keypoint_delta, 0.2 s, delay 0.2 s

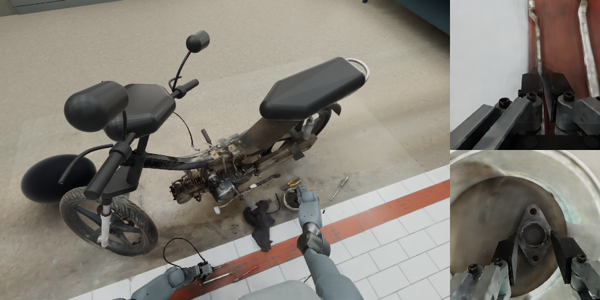R 494 1460 560, 10 93 36, 97 -17 16, 34. L -60 1432 139, 61 77 21, 33 0 -94, 5. Camera 1493, 0 83 55, 100 0 0

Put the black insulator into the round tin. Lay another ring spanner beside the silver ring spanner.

R498500500484503497514498502 L500499502504501484495501514
